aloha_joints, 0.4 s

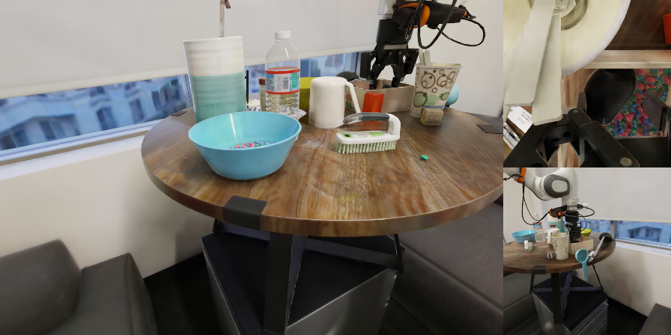R joints -14 5 -2 -115 0 121 9, 552 -159 48, 0 0 -100, 41 91 0, 57. Camera 197 490 193, 74 -48 -47, -57 -82 -6
[-0.240, 0.085, -0.043, -2.009, 0.003, 2.112, 0.161, 0.67]

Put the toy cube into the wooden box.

[-0.244, -0.004, -0.045, -1.977, -0.007, 2.034, 0.203, 0.67]
